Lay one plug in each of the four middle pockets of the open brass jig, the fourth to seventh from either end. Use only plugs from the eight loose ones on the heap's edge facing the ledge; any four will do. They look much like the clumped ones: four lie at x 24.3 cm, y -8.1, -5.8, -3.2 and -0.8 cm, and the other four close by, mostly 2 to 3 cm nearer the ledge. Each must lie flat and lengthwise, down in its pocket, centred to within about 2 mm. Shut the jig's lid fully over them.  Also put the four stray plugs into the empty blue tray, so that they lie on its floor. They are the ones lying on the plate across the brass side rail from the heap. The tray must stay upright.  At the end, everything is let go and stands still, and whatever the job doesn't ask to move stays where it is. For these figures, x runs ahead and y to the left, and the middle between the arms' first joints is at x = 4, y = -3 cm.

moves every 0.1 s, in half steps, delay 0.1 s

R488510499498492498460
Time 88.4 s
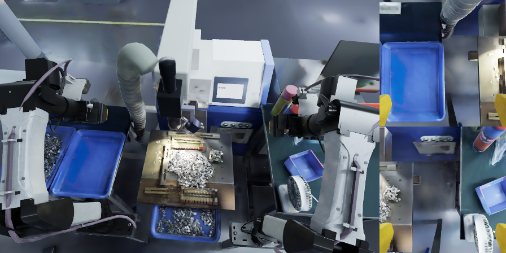C556 R577634331504588547600499493094 L416635345505588547600499492094

R476520495494484496460
R452534492492472492460
R437540489491462490472
R456524492496470492484
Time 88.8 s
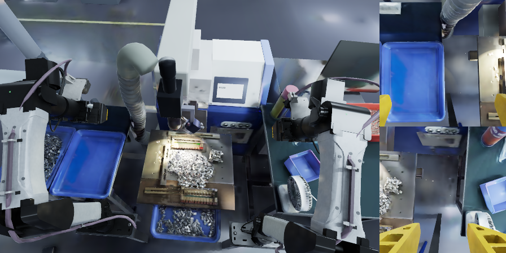C556 R570640329499591541600498505030 L416635345505588547600499492094

R456526494495468490500
R446534495493464488500
R456526494495470490500
R456528494495470490500
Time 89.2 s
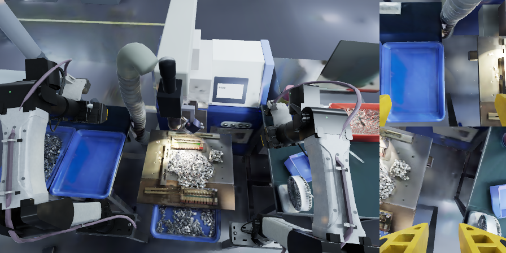C556 R562646327496594534597496523027 L416635345505588547600499492094

R448532495495464490500
R458526496496470492500
R456530494496468492500
R446536495494464492500
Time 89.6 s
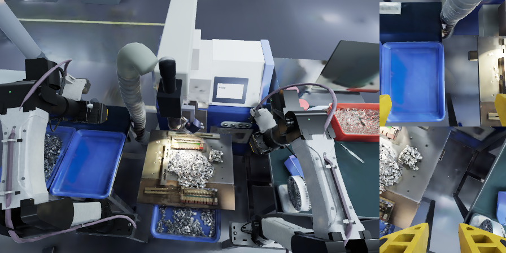C556 R556651326495595530592493537027 L416635345505588547600499492094

R456530494494470492500
R454532496494470492500
R446540497491464490500
R456534498492470492500
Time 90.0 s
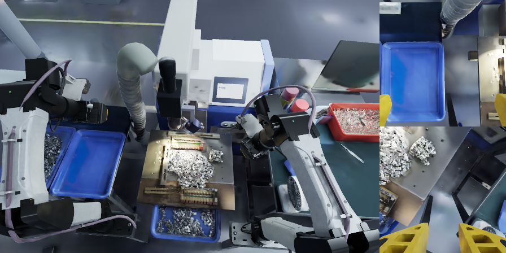C556 R547657324493597524584492554027 L416635345505588547600499492094

R454538496492470492500
R446542497492464492500
R454534496494470492500
R452538494492468492500
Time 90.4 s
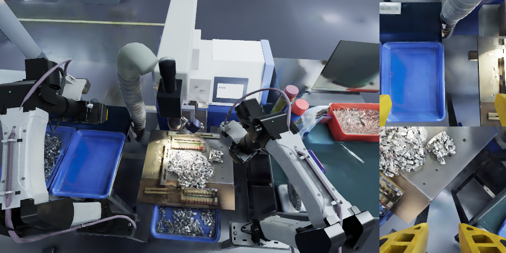C556 R539663322494598516573493568027 L416635345505588547600499492094

R444542495492464492500
R454534494492470492500
R452540492490468493500
R446542493492464492500
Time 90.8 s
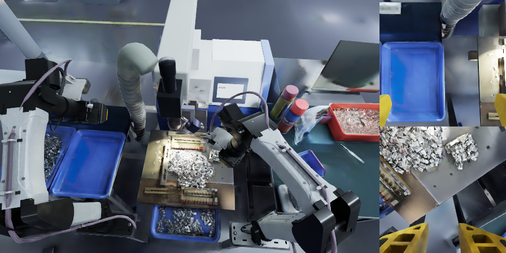C556 R532669321495599510562495579027 L416635345505588547600499492094

R454534494494470494500
R454542492490468493500
R448546493490462493500
R437562491488458493500
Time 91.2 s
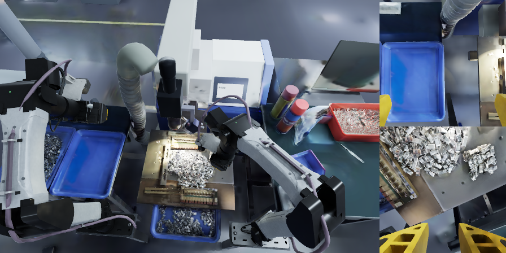C556 R525676319498600504547497588027 L416635345505588547600499492094

R437566489490458493500
R455548490492470494500
R463548490496480496500
R466550494500490500500
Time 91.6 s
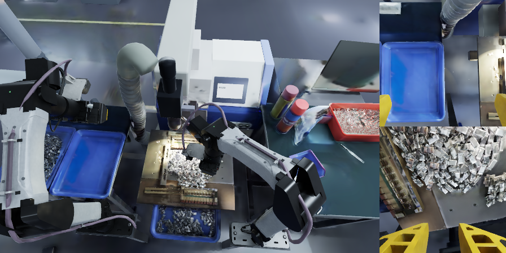C556 R517685319501600499532500595027 L416635345505588547600499492094

R467554490498494500500
R473550489
R478540491
R484526493
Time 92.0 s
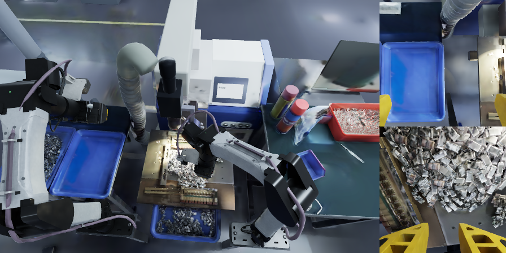C556 R513692318501600499529500596027 L416635345505588547600499492094

R486522493
R486522495
R484526495
R486526493
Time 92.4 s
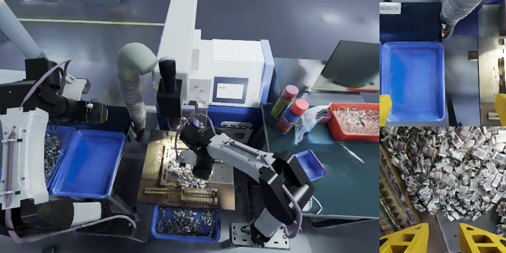C556 R512695318501600499529500596027 L416635345505588547600499492094

R486524493
R488522493
R488520495
R490516495
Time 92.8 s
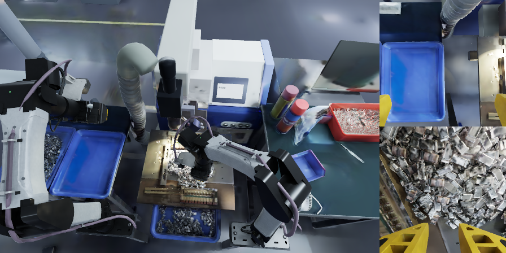C556 R510698317501600499529500596027 L416635345505588547600499492094

R492512494
R492508494
R492508496
R492508496
R492508496
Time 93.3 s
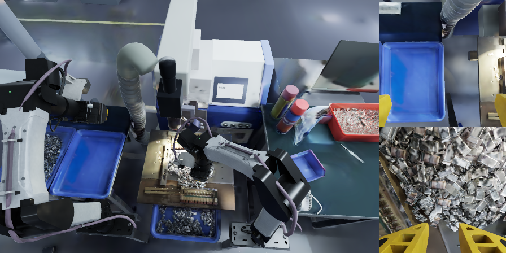C556 R510698317502600499529500596027 L416635345505588547600499492094

R494506496
R498504496
hold
hold
